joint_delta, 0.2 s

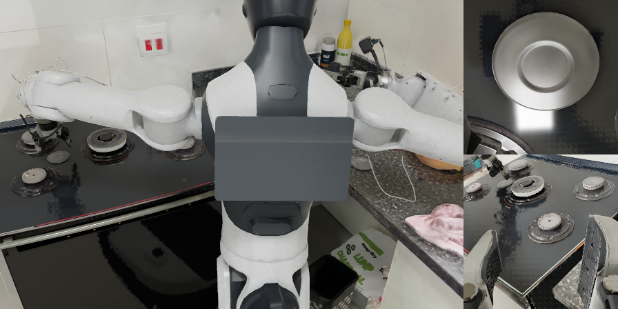R joints -152 -24 161 -132 13 -44 16, 310 -202 316, 42 91 7, 90 -40 -19, 48. L joints 160 16 -138 -55 -22 -7 -52, 415 675 15, 28 8 -96, 33 -94 2, 85. Camera -937 144 856, 83 -4 -55, -5 -100 0

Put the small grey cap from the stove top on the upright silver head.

R500500500500500500500501 L500518515506489517500501
